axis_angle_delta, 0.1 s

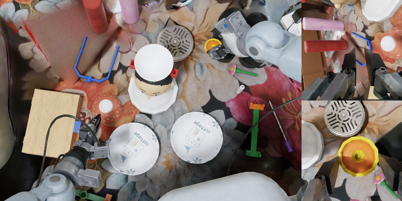R 501 -241 201, 33 20 -92, 44 -90 -4, 56. L 357 169 223, 68 -45 -58, -60 12 -79, 14. Camera 118 64 1436, 21 -5 -98, -24 -97 0

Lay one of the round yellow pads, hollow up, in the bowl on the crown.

right position: 2.5 -0.1 6.4; rotation: -0.02 -0.98 0.22 4.6; gripper: 1.5
left position: -3.2 4.1 -5.9; rotation: 0.04 -0.32 0.95 10.7; gripper: 2.2
